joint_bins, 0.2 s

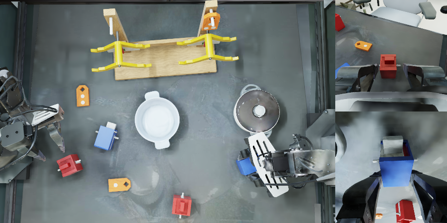R joints 8 -10 57 6 29 163, -53 -206 32, -9 22 -97, -93 -37 0, 40. L joints 51 -13 63 133 -79 -37, -18 287 101, -74 -32 -59, -41 91 1, 42. Camera -2 -9 857, 12 1 -99, 1 -100 -1

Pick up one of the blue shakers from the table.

128 127 128 128 129 128 0 128 128 128 128 128 128 183
